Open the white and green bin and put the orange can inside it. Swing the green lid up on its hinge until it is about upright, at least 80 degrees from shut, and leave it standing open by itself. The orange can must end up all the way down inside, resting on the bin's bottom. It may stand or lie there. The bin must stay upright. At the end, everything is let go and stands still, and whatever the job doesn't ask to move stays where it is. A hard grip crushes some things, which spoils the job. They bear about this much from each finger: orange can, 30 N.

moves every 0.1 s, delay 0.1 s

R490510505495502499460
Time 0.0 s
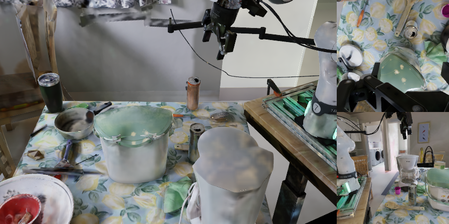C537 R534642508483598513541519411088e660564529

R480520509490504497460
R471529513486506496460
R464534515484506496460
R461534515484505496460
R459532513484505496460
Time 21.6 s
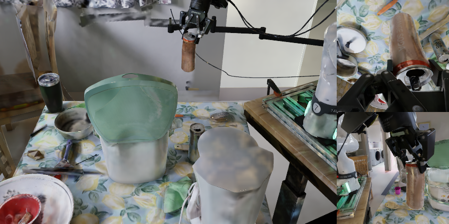C537 R521667576474591467578500438055e629564533

hold
hold
hold
hold
hold
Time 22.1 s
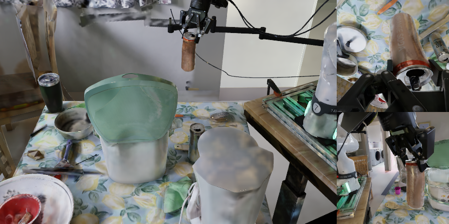C537 R521666576474591467578500438055e630564533

hold
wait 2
R489487484500494500500
R478474467500488500500
R470471457500485500500
R467473456501485500500
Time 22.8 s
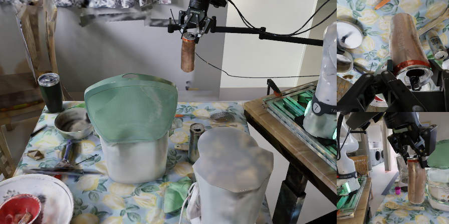C537 R519663570476590465582499443055e630564532

R468480460501487500500
R469489463501488499500
R469494465501489499500
R467499466501490498500
R465502465501490498500
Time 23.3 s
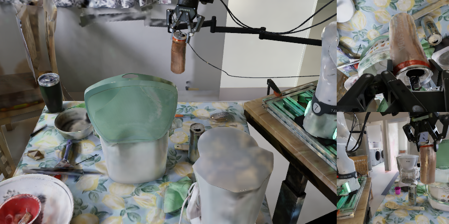C537 R510655553480590462590501457055e628564530

R464504464500490498500
R463505463500490498500
R462505462500490498500
R461504461499491499500
R461504461499491499500
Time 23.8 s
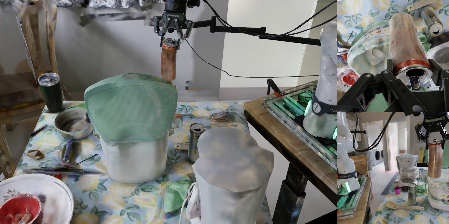C537 R501655538487591461595501469055e620565528

R461504460498491499500
R460504459498491499500
R460504458497491499500
R459507458497491499500
R459510457497490499500
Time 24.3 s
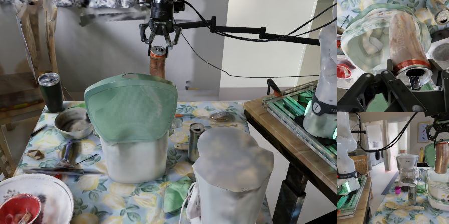C537 R491655523492592461598501481055e611569525

R460513457497489499500
R461519458497488499500
R461525459497487500500
R462529461497486500500
R465537465496490500500
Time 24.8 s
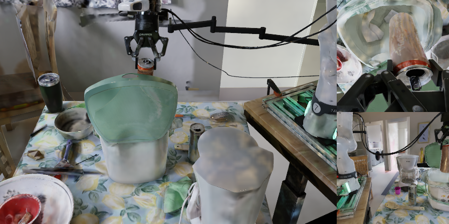C537 R482659509498592461600500494055e601574521

R469542469496493500500
R471546472496496500500
R474550478496497501500
R476552482496498502500
R479554485496499502500
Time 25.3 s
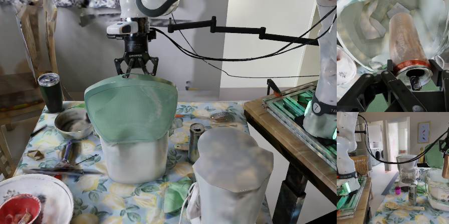C537 R476672499502592461600498500055e591582518

R482555489496499502500
R485556491496499502500
R487556492496499502500
R489557493496499502500
R491558493496500502500
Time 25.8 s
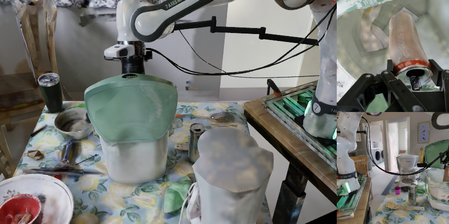C537 R473690497502592461600498501055e584588517

R492557494496500502500
R493543495496500502500
R493539495496500502500
R493535496495500502500
R493533496495500502500
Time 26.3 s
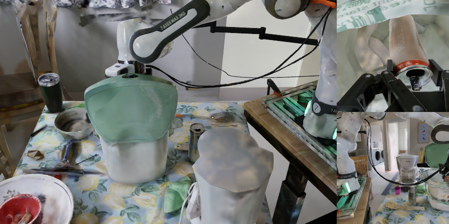C537 R472706496503592462600498501055e579594516

R493532496495500502500
R493529496496500502500
R493526496496500502500
R492522495496500503500
R492520496495500503500
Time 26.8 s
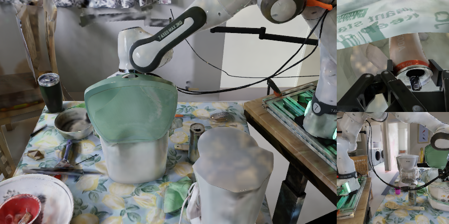C537 R472713496503592462600498501055e577597516

R493519496495500502500
R493519497495500502500
R493520497495500502500
R492517496496500502500
R492514496496500502500
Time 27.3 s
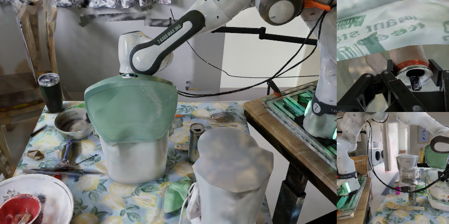C537 R472717496503592461600498501055e576599516

R492512496496500502500
R492510496496500502500
R492510496496500502500
R492510496496500502500
R492510497496501502500
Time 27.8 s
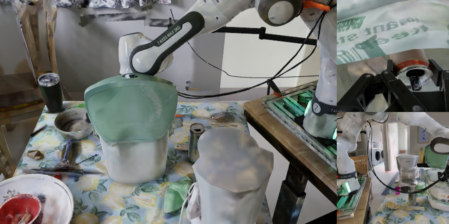C537 R472718495502592461600498502055e575599516

R494508499497501501500
R496504500
R498500500
hold
R501499498
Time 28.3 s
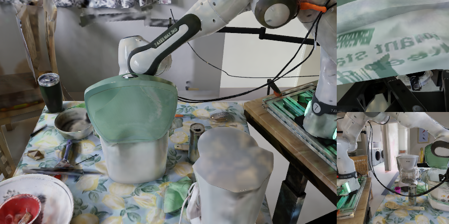C537 R470720495500591458600500501055e574602517

R502499499
R502499500
R502499500
R502499500
R502499500
R502499500
R502499500
R502499500500500500521
R502499500500500500521
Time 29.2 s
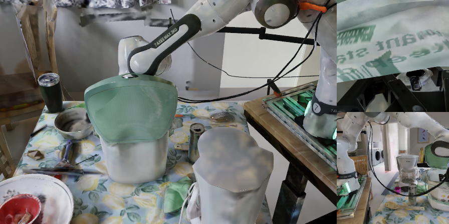C537 R470720495500591458600500501056e574602517

R502499500500500500519
R502499500500500500510
R502499500
R502499500
R502499500
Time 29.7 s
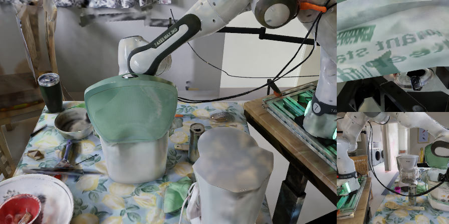C537 R470720495500591458600500501076e574602517

R502499500
R502499501
R502499501
R502499501
hold
R501477511
R500456521
R500437529
R502426535
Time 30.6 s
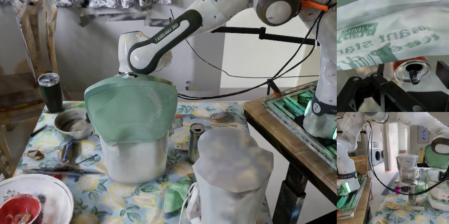C537 R470717496500591458600500500076e575600518

R504424537
R505427538
R504431537502500498500
R502434536503500497500
R500456526503500497500
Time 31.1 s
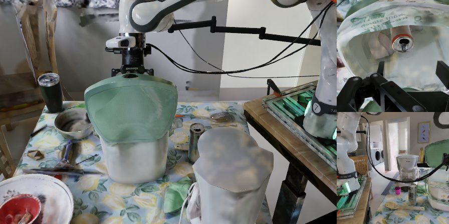C537 R470688508499589455600502501076e583588523

R498477517503501497500
R497496509503501497500
R496506505503501497500
R496507505504501497500
R496507505504501497500
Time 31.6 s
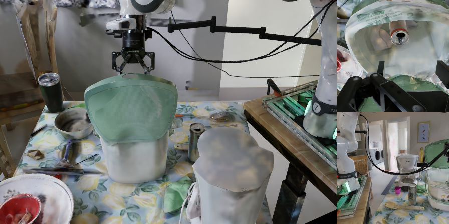C537 R471675513499589455600502502076e587585525

R495506504503500498500
R494503502
R494501501
R496500501
R498499501
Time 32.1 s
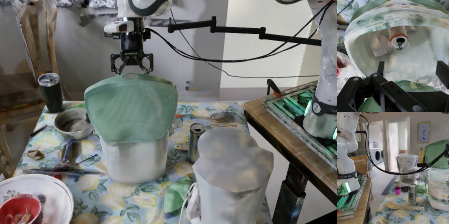C537 R470677514501591458600500501076e585587525

hold
hold
hold
hold
R502500499
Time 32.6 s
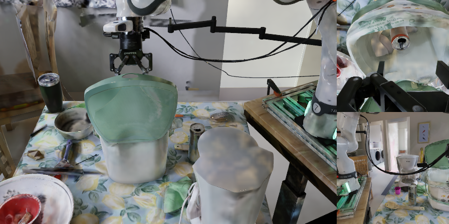C537 R470677515501591458600500501076e584587525

hold
hold
hold
hold
hold
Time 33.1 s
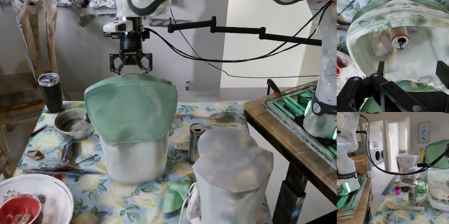C537 R470677515501591458600500501076e584587525

hold
hold
hold
hold
hold
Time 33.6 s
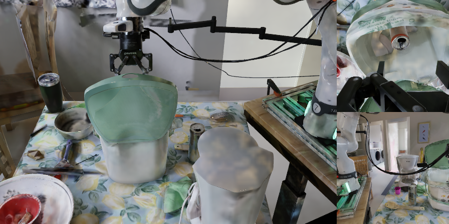C537 R470677515501591458600500501076e584587525

done
